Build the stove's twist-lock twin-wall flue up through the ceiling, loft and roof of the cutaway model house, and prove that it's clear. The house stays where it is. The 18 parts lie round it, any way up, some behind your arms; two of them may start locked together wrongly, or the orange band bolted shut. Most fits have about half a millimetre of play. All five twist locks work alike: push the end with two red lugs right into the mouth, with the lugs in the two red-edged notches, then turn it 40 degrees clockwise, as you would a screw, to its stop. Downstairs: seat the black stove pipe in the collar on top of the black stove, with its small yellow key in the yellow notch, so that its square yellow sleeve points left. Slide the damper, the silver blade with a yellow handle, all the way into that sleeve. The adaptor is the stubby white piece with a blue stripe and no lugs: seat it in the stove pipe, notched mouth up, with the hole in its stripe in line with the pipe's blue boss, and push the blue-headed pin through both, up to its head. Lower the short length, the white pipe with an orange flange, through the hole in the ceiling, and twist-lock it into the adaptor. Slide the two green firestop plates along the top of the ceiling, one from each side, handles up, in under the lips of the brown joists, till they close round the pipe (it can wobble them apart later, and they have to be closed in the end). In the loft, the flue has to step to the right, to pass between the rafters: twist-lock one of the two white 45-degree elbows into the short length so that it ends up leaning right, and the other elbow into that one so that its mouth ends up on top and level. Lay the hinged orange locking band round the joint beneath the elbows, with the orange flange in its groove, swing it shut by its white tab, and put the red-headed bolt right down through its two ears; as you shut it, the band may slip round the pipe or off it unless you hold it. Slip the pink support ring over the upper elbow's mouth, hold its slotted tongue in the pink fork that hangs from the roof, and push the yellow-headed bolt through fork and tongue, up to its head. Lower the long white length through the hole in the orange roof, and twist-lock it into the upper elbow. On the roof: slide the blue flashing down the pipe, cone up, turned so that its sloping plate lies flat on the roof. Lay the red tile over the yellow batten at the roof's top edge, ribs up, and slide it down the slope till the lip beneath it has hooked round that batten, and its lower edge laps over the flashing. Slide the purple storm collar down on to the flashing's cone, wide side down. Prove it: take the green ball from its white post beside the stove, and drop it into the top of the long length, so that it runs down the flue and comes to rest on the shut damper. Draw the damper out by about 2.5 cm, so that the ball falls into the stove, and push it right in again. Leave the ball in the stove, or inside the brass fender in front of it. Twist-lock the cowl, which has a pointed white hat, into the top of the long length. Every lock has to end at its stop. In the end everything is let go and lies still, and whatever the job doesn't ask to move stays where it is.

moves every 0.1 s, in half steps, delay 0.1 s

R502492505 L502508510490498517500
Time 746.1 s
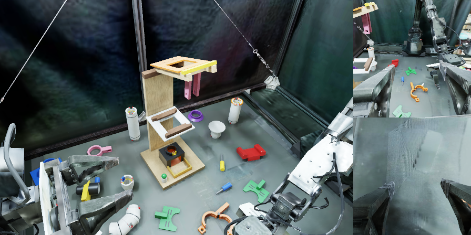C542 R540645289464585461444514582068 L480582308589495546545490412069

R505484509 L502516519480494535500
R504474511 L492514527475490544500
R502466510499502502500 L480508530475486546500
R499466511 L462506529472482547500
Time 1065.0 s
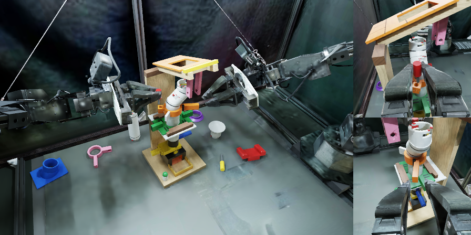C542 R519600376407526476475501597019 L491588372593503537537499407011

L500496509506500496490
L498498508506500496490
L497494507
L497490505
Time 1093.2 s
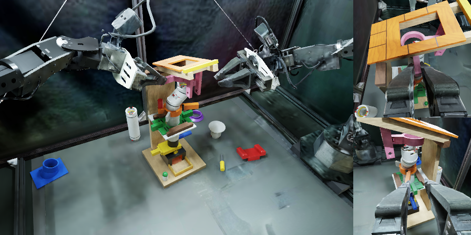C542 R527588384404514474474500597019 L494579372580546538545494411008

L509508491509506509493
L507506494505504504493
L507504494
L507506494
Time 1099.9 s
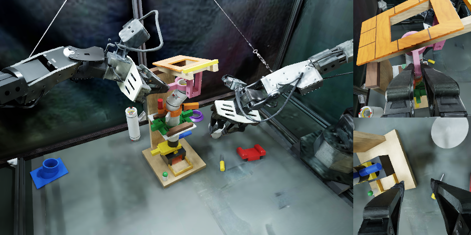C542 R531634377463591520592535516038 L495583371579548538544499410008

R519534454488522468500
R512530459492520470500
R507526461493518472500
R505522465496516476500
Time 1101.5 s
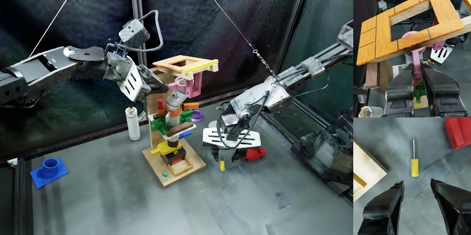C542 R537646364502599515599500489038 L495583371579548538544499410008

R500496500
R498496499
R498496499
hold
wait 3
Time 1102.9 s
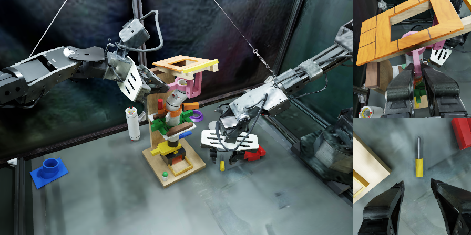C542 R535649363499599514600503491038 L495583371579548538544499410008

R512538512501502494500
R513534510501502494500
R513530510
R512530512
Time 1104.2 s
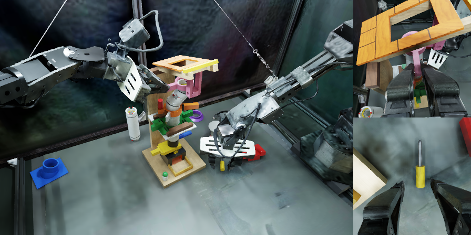C542 R536656364501599514599501490038 L495583371579548538544499410008

R505506504
R504502502
hold
hold
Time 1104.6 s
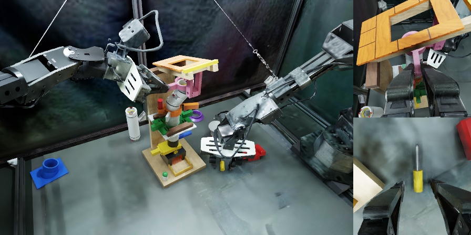C542 R536657365502599514599500489038 L495583371579548538544499410008

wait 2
R498500499500500500462
R501500498500500500462
R500500500500500500476
R500500500500500500489
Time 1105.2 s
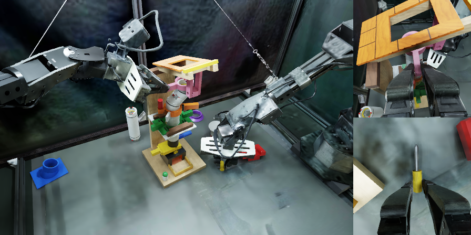C542 R536657365502599514599500489012 L495583371579548538544499410008

R500500500500500500489
R501500498500500500489
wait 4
R500480500502496501490
R501460503503492499490
R503450512511472501490
R500446520517454501490
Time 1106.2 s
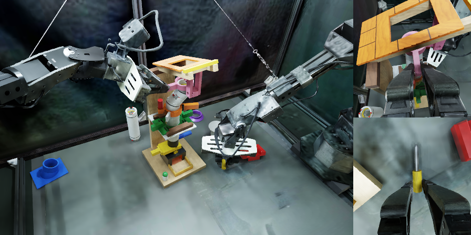C542 R538654367503598517600498494012 L495583371579548538544499410008

R496448522522442501490
R503452521524440500490
R503452521525438498490
R503452523528440497490
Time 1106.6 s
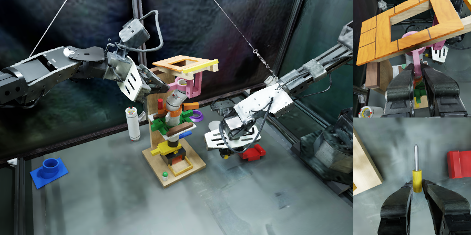C542 R539646371496595530596495528011 L495583371579548538544499410008

R498448523528440495490
R496448522530440496490
R494446522530442496490
R493444521531442495490
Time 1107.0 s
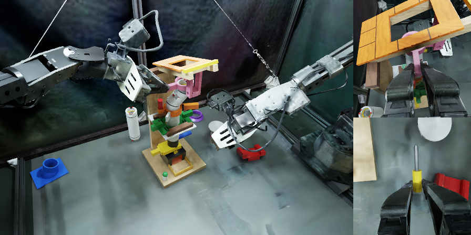C542 R539639376487589543580484557011 L495583371579548538544499410008

R491442520534444494490
R491440520536444494490
R485436517536446494490
R484436515536446493490
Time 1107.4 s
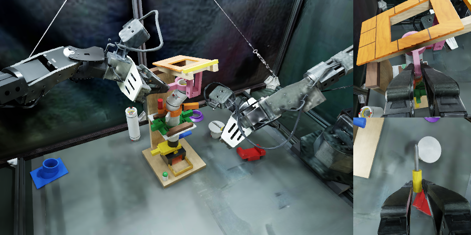C542 R538630380475580554557467575011 L495583371579548538544499410008

R483434512539448492490
R482432510541448492490
R482428505543450493490
R480428504543452493490
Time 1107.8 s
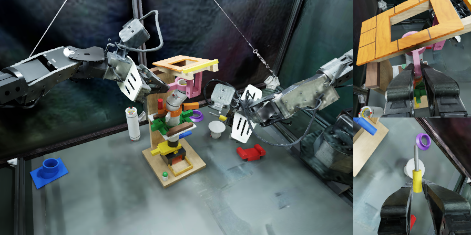C542 R536619383462568563529445578011 L495583371579548538544499410008

R480426500545454492490
R478424499547454493490
R478420494549456494490
R478416490549458494490
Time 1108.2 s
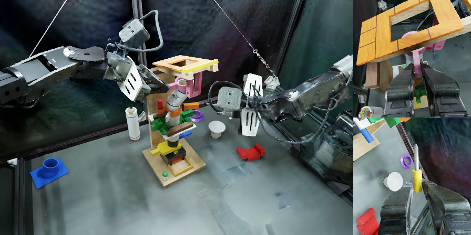C542 R533607383448553567505424564011 L495583371579548538544499410008

R480416486549462494490
R482414483550464497490
R484420482547468498490
R487428481543472498490
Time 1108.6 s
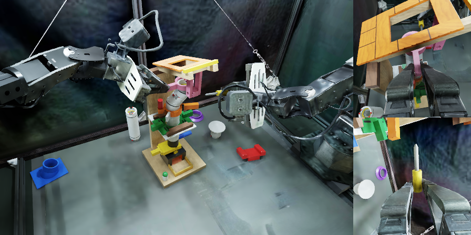C542 R531594382436536568490408539011 L495583371579548538544499410008

R488444483531480499490
R486456483524486500490
R481474480514492502490
R475482478505496503490
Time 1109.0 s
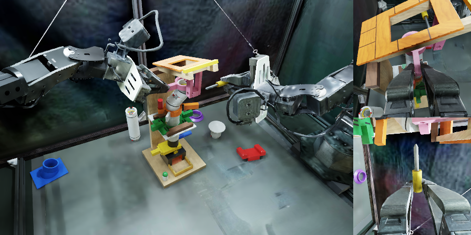C542 R529587380431526567485404523011 L495583371579548538544499410008

R478488481
R484486486
R490488489
R490486489
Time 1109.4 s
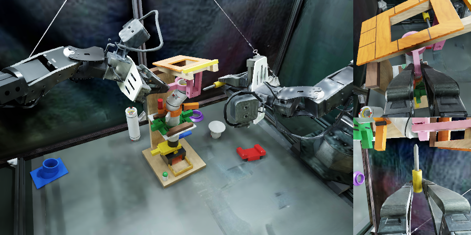C542 R528587379430526567485404522011 L495583371579548538544499410008

R492488490
R492488490
R493490490
R494494495
R497496497
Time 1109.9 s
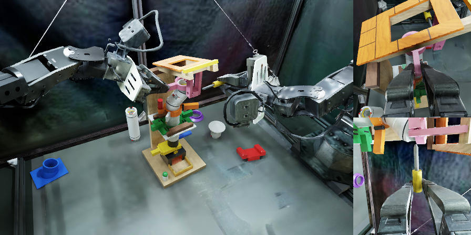C542 R527586378430526566486404523011 L495583371579548538544499410008

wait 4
R498500499
R495500497
R493502497
R493502497
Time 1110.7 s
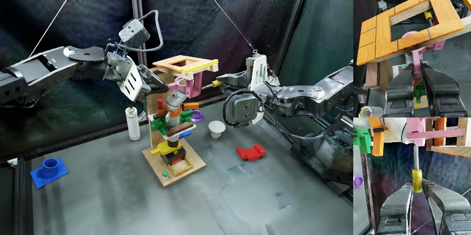C542 R526585377429525566486403522011 L495583371579548538544499410008

R495500497
hold
hold
hold
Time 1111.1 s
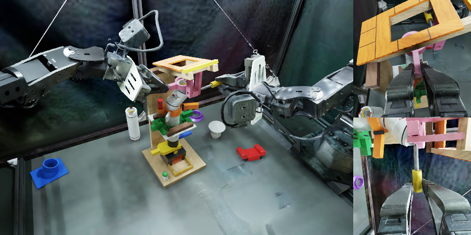C542 R525585377429525566486403522011 L495583371579548538544499410008

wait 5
R498498499
R496500498
R495500497499502502490
R495500497
R495500497
R491500496
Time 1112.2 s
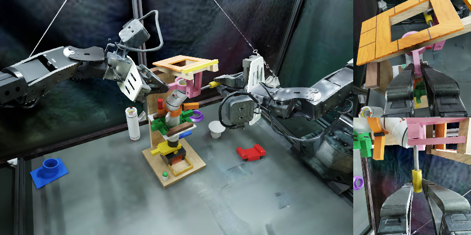C542 R524586377430525567486403522011 L495583371579548538544499410008

R488500492
R490500493
R494502495
hold
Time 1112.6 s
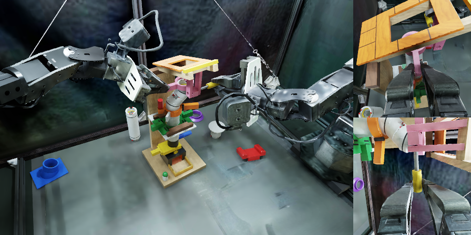C542 R523585376430525567487403522011 L495583371579548538544499410008

hold
hold
hold
hold
hold
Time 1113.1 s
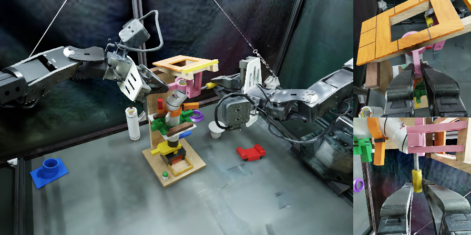C542 R522586376430525567487403522011 L495583371579548538544499410008

hold
R495500497
R490500493
R490500493
R486500492
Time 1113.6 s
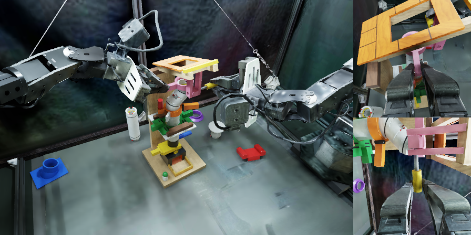C542 R521586375430525567487403522011 L495583371579548538544499410008

R484498491
R488498492
R491500496
R496498498
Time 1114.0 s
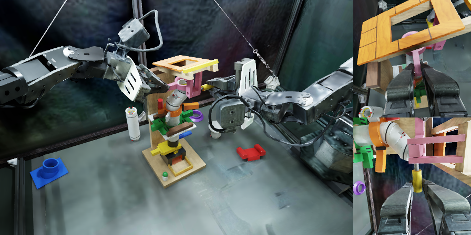C542 R519586374430525567487403523011 L495583371579548538544499410008

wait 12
R495500497
R489498495
R486502492
R488498492
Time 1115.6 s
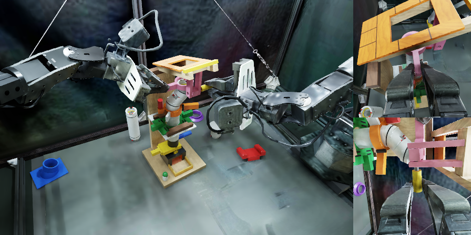C542 R518586373430525567487403523011 L495583371579548538544499410008

R492500494
R497500497
R499500497
hold
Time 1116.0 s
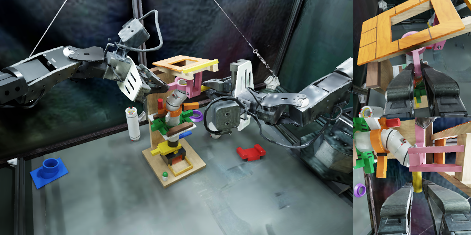C542 R517586372430525567487403523011 L495583371579548538544499410008

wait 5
R498500499500500500514 L500502500499500502514
R498500499500500500512 L501500498500500500512
R500498500499500502509 L500502500500500500509
L503498499
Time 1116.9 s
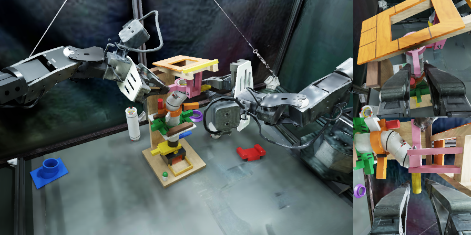C542 R517585372430525567487403523022 L495583371579548538544499410018

hold
hold
hold
hold
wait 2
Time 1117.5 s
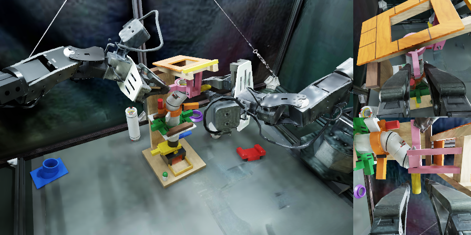C542 R517585372430525567488403523022 L495583371579548538544499410018

hold
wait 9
R508496493 L495496497500500500540
R517492486 L489494495498500499540
R531488470 L483492494498500499529
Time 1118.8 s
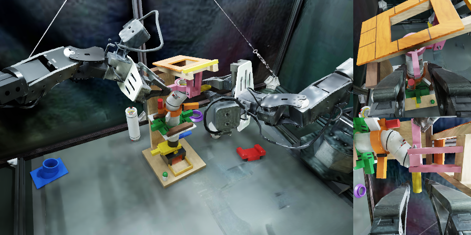C542 R518585372430525567488403523022 L495584371579548538544499410050

R542484457 L480486495501498498511
R538486469497498501500 L476486495
R531486486494496504500 L474482495
R521488516484494510500 L474482495
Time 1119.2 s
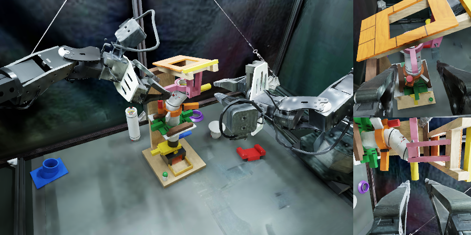C542 R524582366429525566489404525022 L493582369579548538544499410061

R516490536476494518500 L474484495
R513494548473494521500 L472482494
R513496552473494521500 L470482493
R511498543474492519500 L470486493
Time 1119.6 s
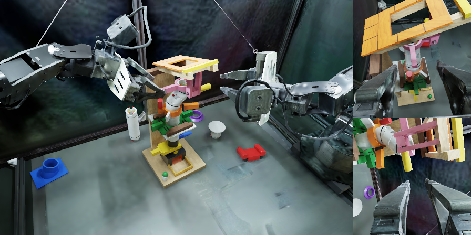C542 R527581373423526559499408539022 L490580368580547538543499410061

R509500537474492519500 L469488495499498502500
R505502528471490520500 L469502501497492505500
R503504528468490521500 L471516506497488507500
R498504523463488523500 L468522512496482509500
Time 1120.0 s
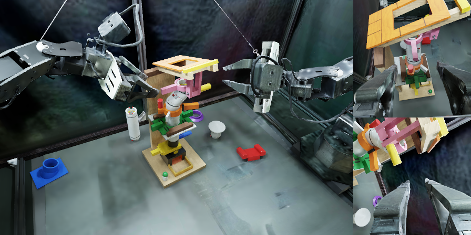C542 R529580378416525549509418556022 L486580367577550539546499411061

R495506520456486524500 L467524514498482510500
R491508511450482523500 L464532516497478512500
R489512506447480520500 L458536520496476514500
R488516501445480514500 L446542526499470517500
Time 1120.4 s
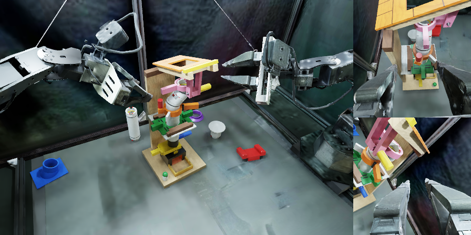C542 R528580380408522533514441579022 L480586370568556547556500417061

R489520495445480510500 L436548530502464519500
R493526492443482505500 L418550544511456520500
R496528489441482499500 L408552552514450522500
R504532491439484494500 L412540558523454517500
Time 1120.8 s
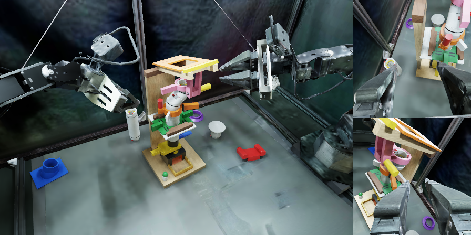C542 R527582379404525513506473596022 L467596377547562563576508435061

R510534492439486489500 L420530558529462513500
R509528495461490489500 L439528556532474508500
R503518497485494493500 L454526556531484505500
R497510501 L475536550524496500500
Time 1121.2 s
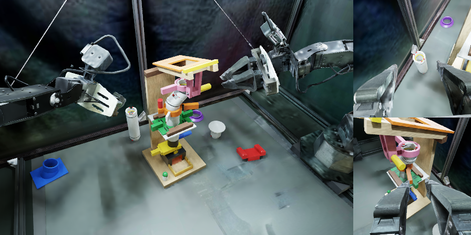C542 R529585378405530500499499600022 L457600386532551580586520453061

R496508500 L488542545520504496500
R496508500 L496544533510506492500
R495508502 L501544518502512490500
R497508501 L509560513496520489500
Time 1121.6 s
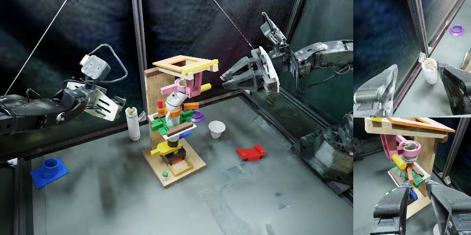C542 R529585378405530500499499600022 L457606391536542583587517454061

R497504501 L514584504487526490500
L514600498481528489500
L509590491480522491500
L501576489479518493500
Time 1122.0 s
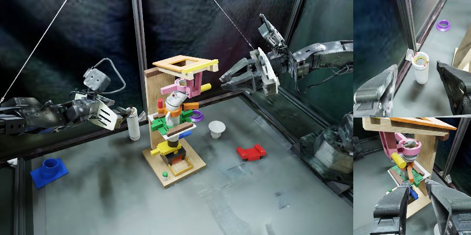C542 R528586378405531499499500600022 L460620392551545573580506440061

L497546492486510496500
L493522497494504499500
L495506502
L494504504
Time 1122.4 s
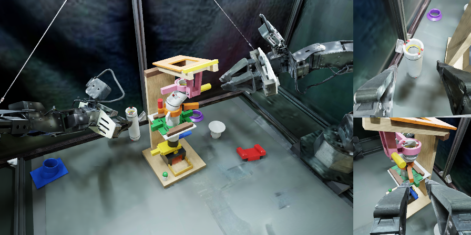C542 R528587378405531499499499600022 L461626390555548568577502436061

L494504504
L494502504
L494498504
L497500503
